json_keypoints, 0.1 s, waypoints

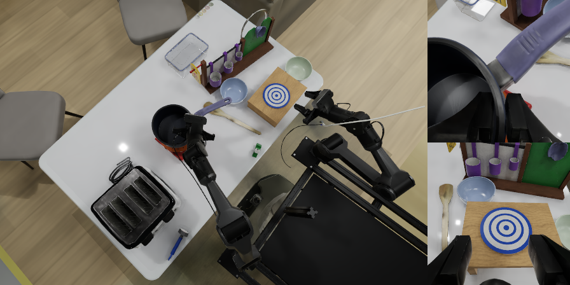R 206 -303 245, 84 -7 -54, -3 -100 8, 50. L 478 38 203, 52 -47 -71, -81 -52 -25, 10. Camera 216 227 1154, 16 -19 -97, -77 -64 0
{"right": {"points": [105.5, -294.8, 309.6, 207.3, -268.5, 242.0, 205.0, -338.1, 247.6]}, "left": {"points": [415.7, 94.6, 288.6, 465.9, 30.4, 199.2, 490.1, 46.1, 206.6]}}

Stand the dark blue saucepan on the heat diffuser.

{"right": {"points": [105.9, -293.9, 310.0, 207.4, -267.8, 241.7, 204.8, -337.9, 247.4]}, "left": {"points": [415.5, 93.4, 267.8, 464.7, 33.8, 175.5, 481.4, 43.8, 180.1]}}
